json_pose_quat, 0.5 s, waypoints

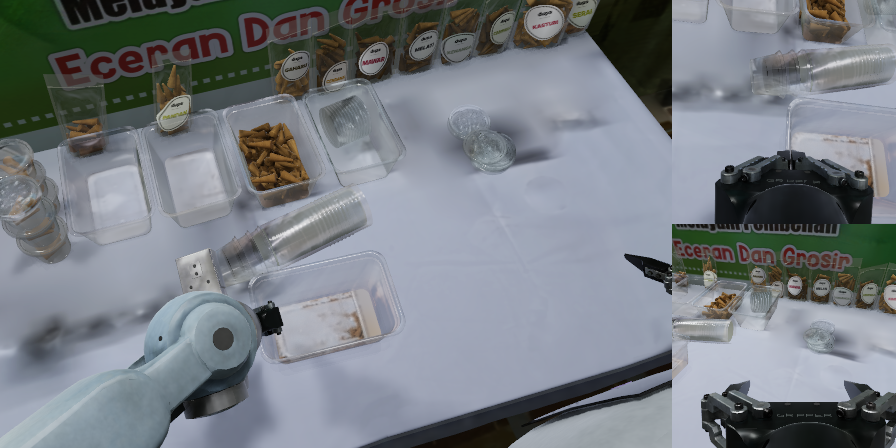R 303 -318 235, 78 24 -57, 28 -96 -1, 104. L 401 177 101, 40 -20 -89, -7 -98 19, 3. Camera 66 188 872, 50 -18 -85, -32 -95 1
{"right": {"position": [0.303, -0.318, 0.235], "rotation": [0.069, -0.878, -0.126, -0.457], "gripper": 0.104}, "left": {"position": [0.401, 0.177, 0.101], "rotation": [0.100, 0.973, -0.015, 0.209], "gripper": 0.003}}

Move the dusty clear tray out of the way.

{"left": {"position": [0.387, 0.244, 0.089], "rotation": [0.092, 0.972, 0.014, 0.215], "gripper": 0.000}}
